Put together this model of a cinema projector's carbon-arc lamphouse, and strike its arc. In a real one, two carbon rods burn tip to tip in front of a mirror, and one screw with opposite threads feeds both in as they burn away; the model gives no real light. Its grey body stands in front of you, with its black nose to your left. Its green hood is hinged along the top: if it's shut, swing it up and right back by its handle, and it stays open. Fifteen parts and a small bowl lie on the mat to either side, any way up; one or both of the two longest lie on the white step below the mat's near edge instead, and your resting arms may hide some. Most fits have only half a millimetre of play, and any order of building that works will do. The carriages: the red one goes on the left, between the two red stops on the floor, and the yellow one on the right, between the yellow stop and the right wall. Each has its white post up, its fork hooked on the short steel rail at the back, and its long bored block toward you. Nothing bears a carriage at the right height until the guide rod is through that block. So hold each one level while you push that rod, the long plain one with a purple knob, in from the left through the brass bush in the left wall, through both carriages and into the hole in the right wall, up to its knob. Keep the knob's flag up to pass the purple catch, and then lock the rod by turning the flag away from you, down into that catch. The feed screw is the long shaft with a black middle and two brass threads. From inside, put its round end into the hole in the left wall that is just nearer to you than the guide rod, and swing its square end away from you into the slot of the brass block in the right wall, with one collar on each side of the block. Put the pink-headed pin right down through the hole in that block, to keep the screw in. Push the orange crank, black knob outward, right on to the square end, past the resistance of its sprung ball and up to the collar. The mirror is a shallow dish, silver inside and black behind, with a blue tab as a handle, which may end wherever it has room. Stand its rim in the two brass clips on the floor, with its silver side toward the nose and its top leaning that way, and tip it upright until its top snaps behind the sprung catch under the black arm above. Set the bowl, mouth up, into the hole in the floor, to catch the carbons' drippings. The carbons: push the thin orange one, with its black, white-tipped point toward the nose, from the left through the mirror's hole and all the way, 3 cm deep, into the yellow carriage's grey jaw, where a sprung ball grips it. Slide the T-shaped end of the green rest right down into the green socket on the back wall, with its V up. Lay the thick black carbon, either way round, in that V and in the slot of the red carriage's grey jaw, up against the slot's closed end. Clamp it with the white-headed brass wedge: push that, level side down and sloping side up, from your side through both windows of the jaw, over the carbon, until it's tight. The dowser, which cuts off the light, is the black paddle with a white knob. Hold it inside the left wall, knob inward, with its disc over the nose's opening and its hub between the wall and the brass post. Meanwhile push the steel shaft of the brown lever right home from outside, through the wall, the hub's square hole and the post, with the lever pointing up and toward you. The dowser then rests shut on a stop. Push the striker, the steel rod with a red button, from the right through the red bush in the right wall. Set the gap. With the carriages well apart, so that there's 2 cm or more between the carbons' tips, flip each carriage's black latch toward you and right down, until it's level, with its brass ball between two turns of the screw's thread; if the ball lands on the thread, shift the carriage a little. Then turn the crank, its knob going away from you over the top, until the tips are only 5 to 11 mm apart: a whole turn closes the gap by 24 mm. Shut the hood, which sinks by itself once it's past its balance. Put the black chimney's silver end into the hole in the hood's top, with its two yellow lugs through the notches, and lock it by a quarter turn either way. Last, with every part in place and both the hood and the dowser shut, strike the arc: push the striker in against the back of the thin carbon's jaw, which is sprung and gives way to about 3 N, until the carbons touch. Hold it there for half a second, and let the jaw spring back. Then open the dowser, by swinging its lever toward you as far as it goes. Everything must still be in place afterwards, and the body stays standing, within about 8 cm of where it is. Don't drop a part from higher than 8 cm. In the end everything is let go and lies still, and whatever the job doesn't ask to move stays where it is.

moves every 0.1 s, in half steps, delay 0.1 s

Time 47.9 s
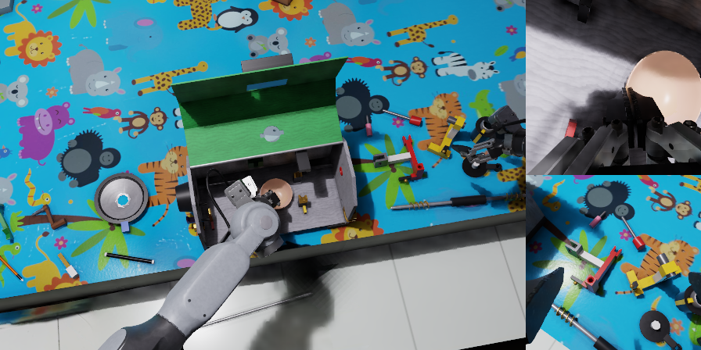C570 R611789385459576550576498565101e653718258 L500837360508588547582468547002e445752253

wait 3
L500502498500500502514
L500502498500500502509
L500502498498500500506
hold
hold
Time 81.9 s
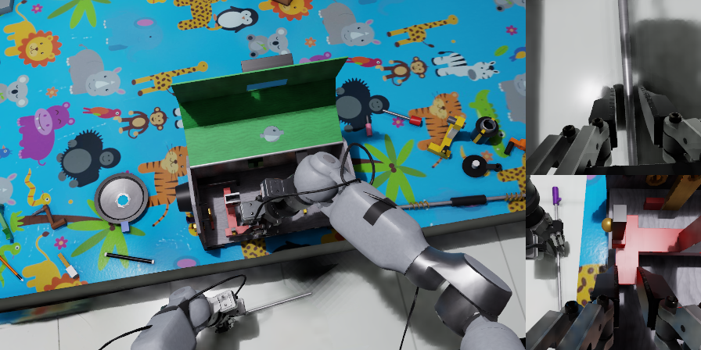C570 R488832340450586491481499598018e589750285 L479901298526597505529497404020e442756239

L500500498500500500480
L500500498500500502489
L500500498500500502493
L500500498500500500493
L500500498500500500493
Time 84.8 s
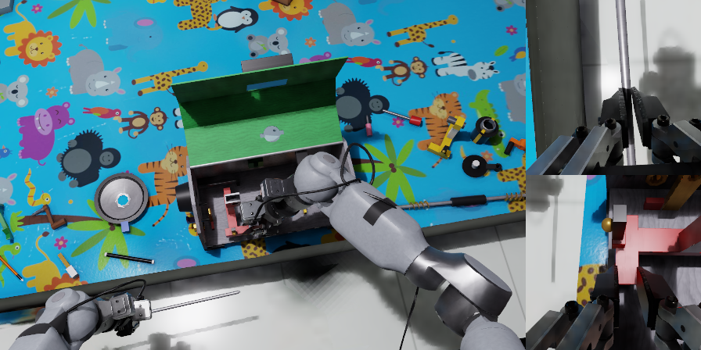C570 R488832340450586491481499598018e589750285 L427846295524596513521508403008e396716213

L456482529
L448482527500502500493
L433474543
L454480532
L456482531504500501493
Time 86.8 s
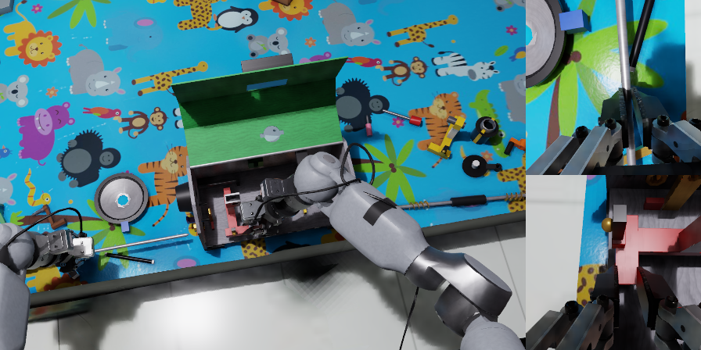C570 R488832340450586491481499598018e589750285 L399836327523595519518515403008e401721233

L495498517
L495500515
L496500509
L497498504
hold
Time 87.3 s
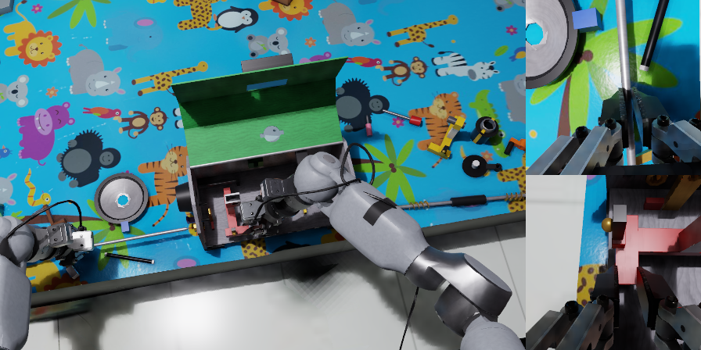C570 R488832340450586491481499598018e589750285 L399835330523595519518515403008e402722235

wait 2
R499504506
R498506510
R498506512
R496504513
R495506515
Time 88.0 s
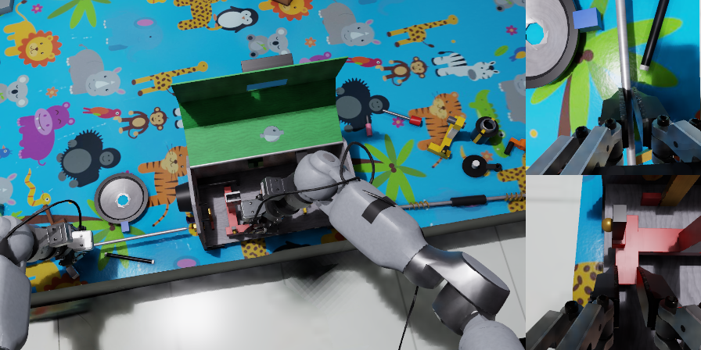C570 R488834342451587491481499598018e588749287 L399835330523595519518515403008e402722235

R496504513500500502490
R498502514e501488516
R497500516e500486520
R501500518
R499500516
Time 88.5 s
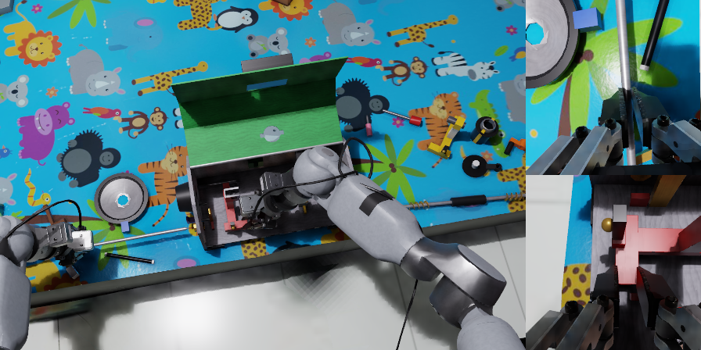C570 R488834344450586491481499598018e586748289 L399835330523595519518515403008e402722235

R495500515
R496498513
R499498508
hold
hold
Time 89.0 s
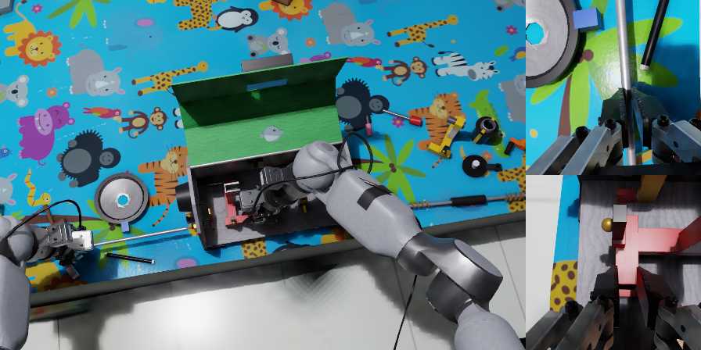C570 R487834347450586491481499598018e585746291 L399835330523595519518515403008e402722235

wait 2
L506498501500502498493
R498498502 L510496502
L510496502501502496493
L508496501
L502498502
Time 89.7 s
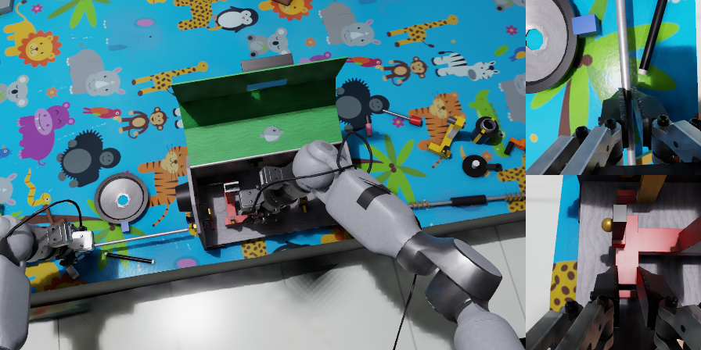C570 R487834347450586491481499598018e584746291 L400835329525595518517514402008e402722235

L501498504
L503498505
L504498503
L504500503
L504500503
L504500503
L504498503
L504498503
L504500503
L504500503
L504498503
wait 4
L508498503
L512498502
L516500503
L516502501
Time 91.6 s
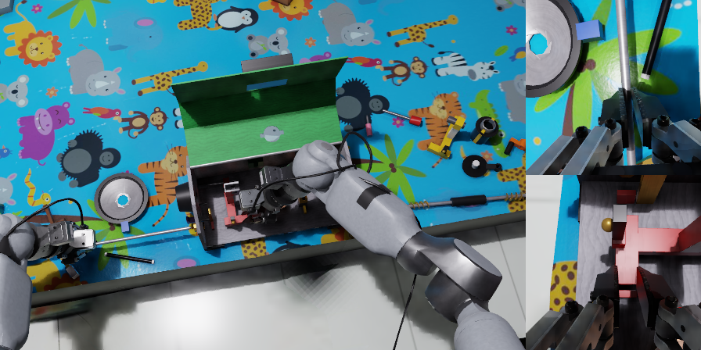C570 R487834347450586491481499598018e584746291 L401834331525595519517515403008e402722236

L514502498
L514502498
L518502501
L522504502
L500500500500500500493
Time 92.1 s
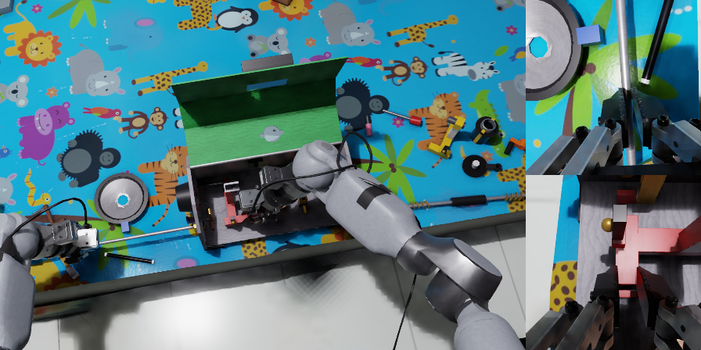C570 R487834347450586491481499598018e584746291 L402834331524595519518514403008e401722235

hold
hold
hold
hold
L500502500
L496504499
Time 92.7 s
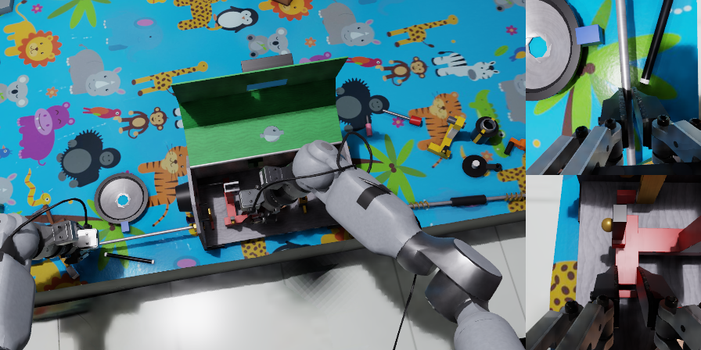C570 R487834347450586491481499598018e584746291 L402834330524595519518514403008e402722235

L496504497
L496502497
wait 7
L500502500
hold
L502502500
L506502501
L508502501
L512502502
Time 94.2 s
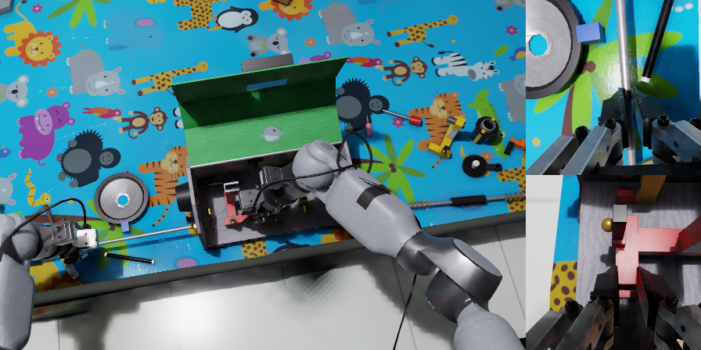C570 R487834347450586491481499598018e584746291 L402834331524595519518515403008e402722235

L512502502
L514502500
L518502501
L524502504
L530502505
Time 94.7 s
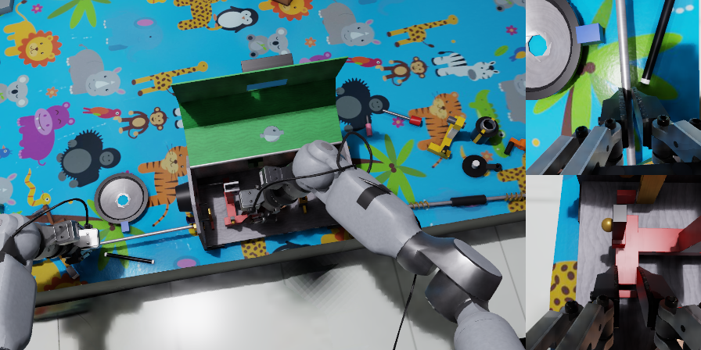C570 R487834347450586491481499598018e584746291 L402834331523596519519514403008e402722235

L533500506
L500500500500500500493
L500500500
L504500501
L504500501
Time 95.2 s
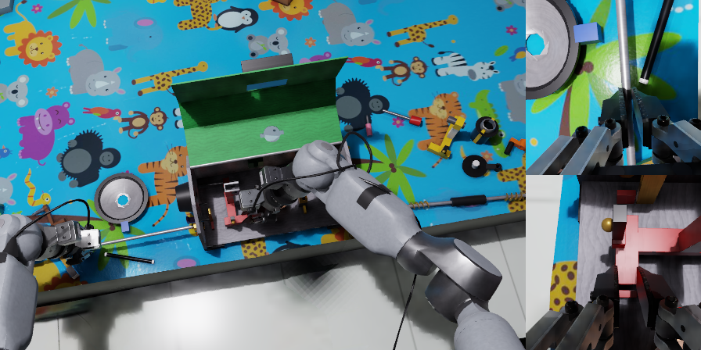C570 R487834347450586491481499598018e584746291 L402835330522596518519514403008e402722235

L504500501
L502502502
L498502502500502498493
L499502504501504496493
L501502504
L503500505
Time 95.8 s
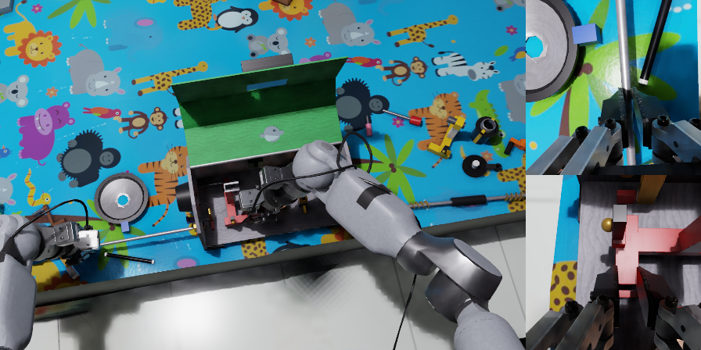C570 R487834347450586491481499598018e584746291 L402835330524595518518514403008e402723235

L506500503
L509500504
L511500504
L515498507
L521498508
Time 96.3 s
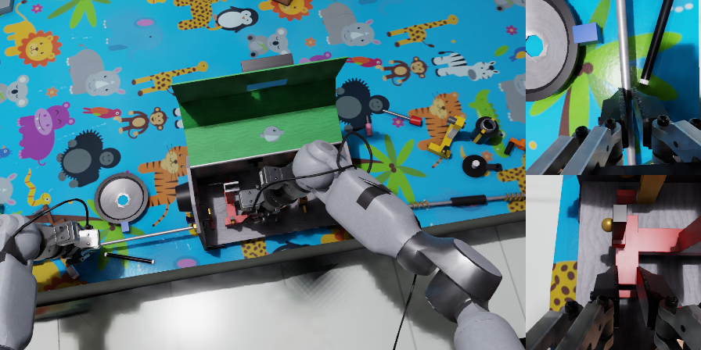C570 R487834347450586491481499598018e584746291 L402836330523596518518514403008e402723236

L525498506
L531498508
L500500500500500500493
hold
hold
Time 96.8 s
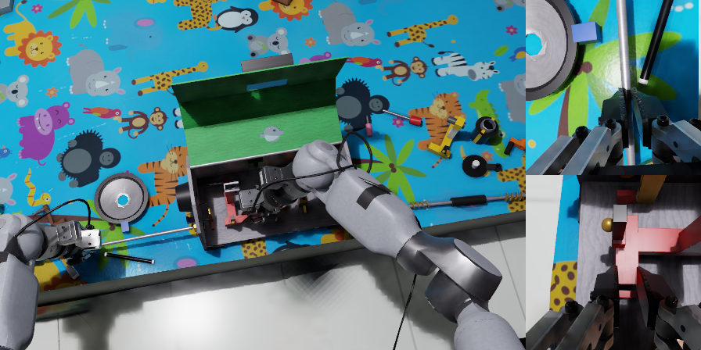C570 R487834347450586491481499598018e584746291 L402836330522596518519514403008e402723235

L504500503
L504500503
L500498502
L496496501
L496492501
L498488502502502498493
L498488502
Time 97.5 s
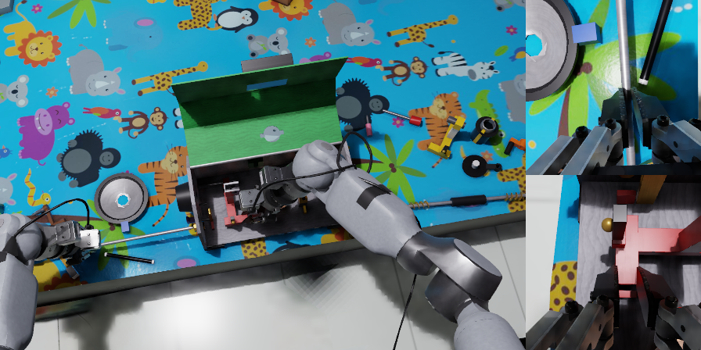C570 R487834347450586491481499598018e584746291 L403835330524595518518514403008e402722235

L496488501502502498493
L500492500
L502496500
L504498501
L504500501
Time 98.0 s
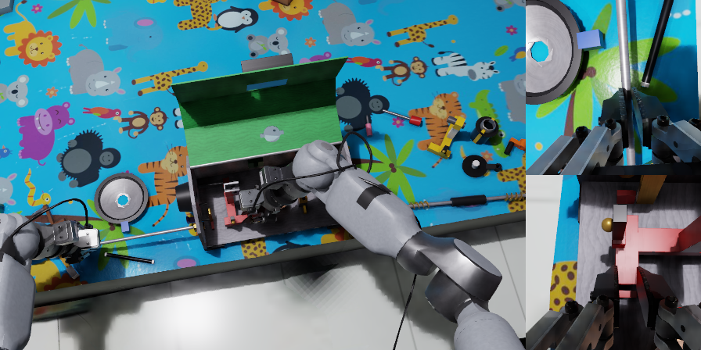C570 R487834347450586491481499598018e584746291 L404833331525595519517515403008e401722235

L506500501
L508500499
L512500500
L512502500
L510502500
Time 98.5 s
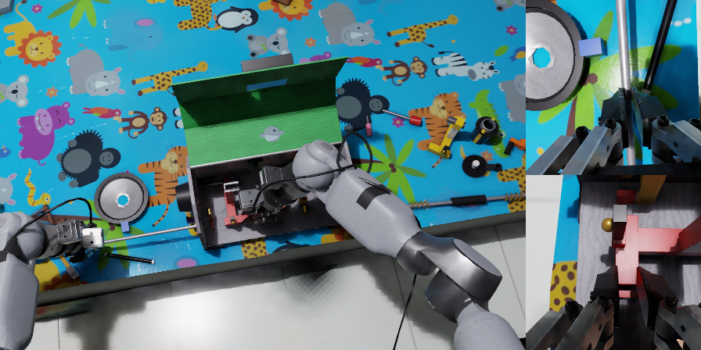C570 R487834347450586491481499598018e584746291 L406833331525595519517515403008e401722235

L512502500
L516502501
L520502503
L524500504
L500500500500500500493
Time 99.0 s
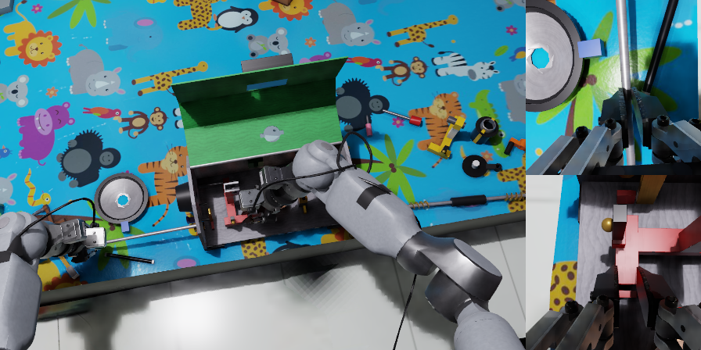C570 R487834347450586491481499598018e584746291 L406834331523595519518515403008e401722234

hold
hold
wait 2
L506500501
L510502502
L514502502500502498493
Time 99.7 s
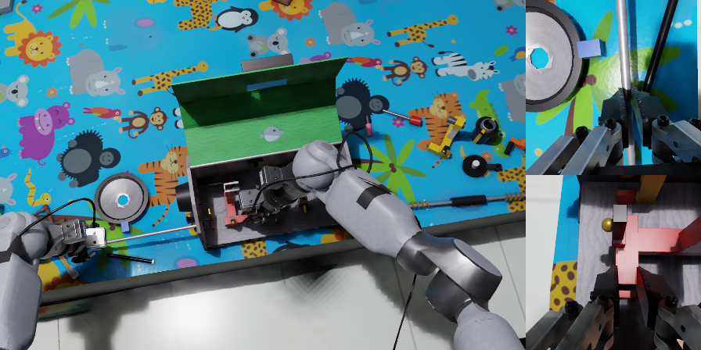C570 R487834347450586491481499598018e584746291 L406834331523596519518514403008e401722234

L520502503
L524502504
L529502507
L533500508
L537500509
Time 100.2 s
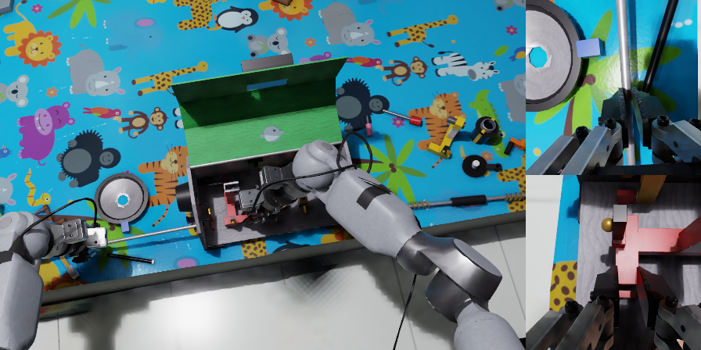C570 R487834347450586491481499598018e584746291 L406834331522596518519514403008e402722234

L541498509503504496493
L541498509503504496493
L541498509
L539498511
L537498511
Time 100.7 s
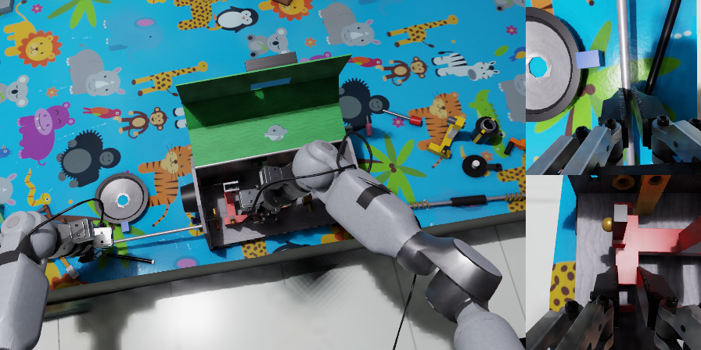C570 R487834347450586491481499598018e584746291 L409834331522596518518514403008e402723234

L539498511
L541498511
L541496511
L543496510503502494493
L543496510503502494493
